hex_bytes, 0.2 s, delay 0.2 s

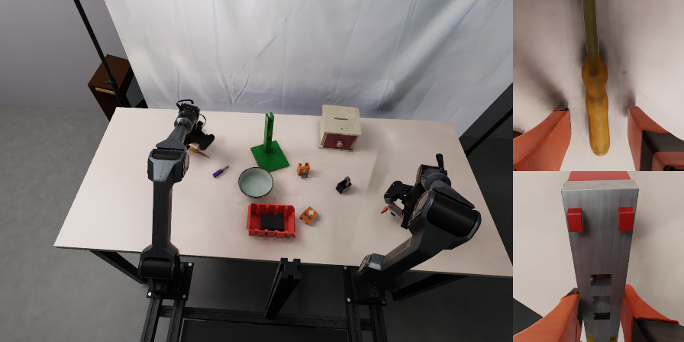R 522 860 374, 17 97 -15, 65 0 76, 28. L -260 924 720, -22 97 13, -51 0 -86, 43. Camera 943, 2 84 54, 100 -2 0

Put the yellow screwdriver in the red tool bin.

800800800800800800FFF8017F87FF7F481F80BFFF
